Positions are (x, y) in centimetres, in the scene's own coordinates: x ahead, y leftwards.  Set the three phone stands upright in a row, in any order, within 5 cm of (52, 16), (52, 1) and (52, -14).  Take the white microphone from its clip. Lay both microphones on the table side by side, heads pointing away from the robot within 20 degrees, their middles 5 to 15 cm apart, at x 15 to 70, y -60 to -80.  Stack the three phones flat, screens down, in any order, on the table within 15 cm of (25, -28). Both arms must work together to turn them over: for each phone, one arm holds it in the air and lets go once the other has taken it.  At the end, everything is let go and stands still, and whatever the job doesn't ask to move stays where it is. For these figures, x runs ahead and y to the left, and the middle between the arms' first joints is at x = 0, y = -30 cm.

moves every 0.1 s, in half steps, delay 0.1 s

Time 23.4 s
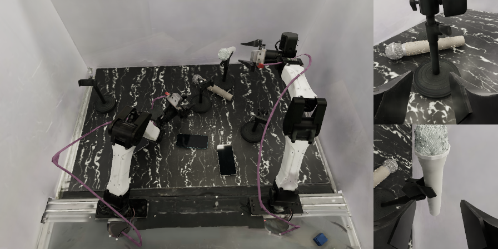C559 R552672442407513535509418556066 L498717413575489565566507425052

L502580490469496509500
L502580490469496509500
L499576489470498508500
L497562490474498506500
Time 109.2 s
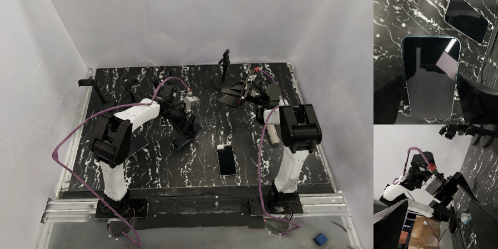C559 R529688397407492535500597523090 L499719369579562495537446424071

L535372516487474437490
L534368519489476436490
L530368516489476436490
L529366517491476437490
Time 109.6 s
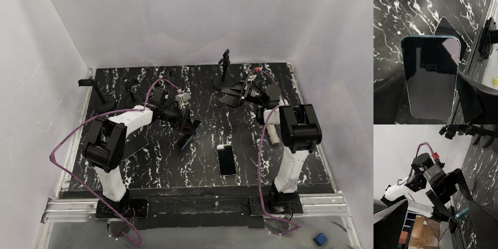C559 R529688397407492535500597523090 L500714370589546504539430441071

L525364519491476437490
L522362518494478438490
R494502483 L521358519497478439490
R488502468 L517358516497478441490
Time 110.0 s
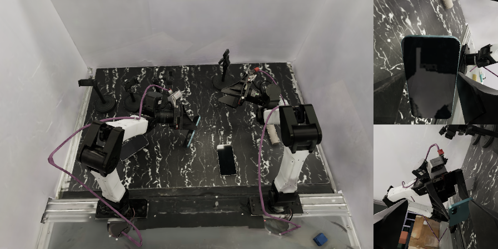C559 R529688397407492535500597523090 L501709372594530517535415460071

R478502442 L514360515502480445490
R470490421 L511366517505480451490
R465472412513502503500 L508370521507480456490
R466460414518504505500 L507376519508480458490
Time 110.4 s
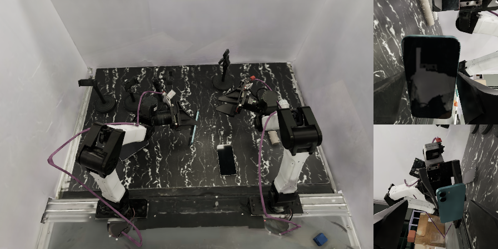C559 R525692386406496533500599514090 L502703373595517526524406474071

R468466422520508504500 L505382515510480462490
R472474434516508505500 L505388511514482464490
R479476448515510504500 L505392511515486468490
R479476466515510504500 L506396508520490472490
